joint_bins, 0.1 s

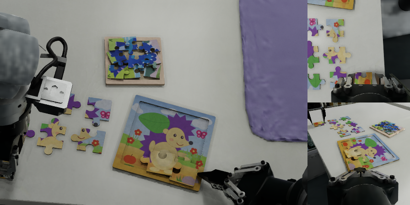R joints -35 34 -41 121 48 -22 12, 376 -1 13, 50 65 -57, 80 -60 0, 0. L joints -66 -54 138 -106 -45 17 35, 398 304 20, -3 4 -100, -98 18 4, 48. Camera 6 195 851, 52 -13 -85, -7 -99 11

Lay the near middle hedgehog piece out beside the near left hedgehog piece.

128 128 128 128 128 128 128 0 128 123 122 126 123 133 129 132
